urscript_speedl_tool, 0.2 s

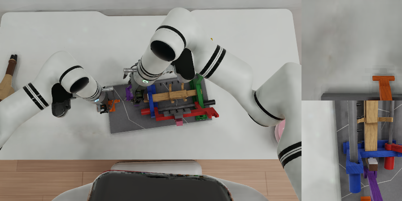R -66 681 181, -30 95 -4, 14 0 -99, 52. L -168 797 168, 5 100 1, -14 0 99, 15. Camera 861, -2 98 22, 100 2 0

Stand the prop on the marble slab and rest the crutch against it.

speedl(in_tool([-0.024, -0.001, 0.009, 0.00, -0.01, 0.02]), a=5) # right
rq_move(61) # right
speedl(in_tool([0.000, 0.000, 0.000, 0.00, 0.00, 0.00]), a=5) # left
rq_move(255) # left
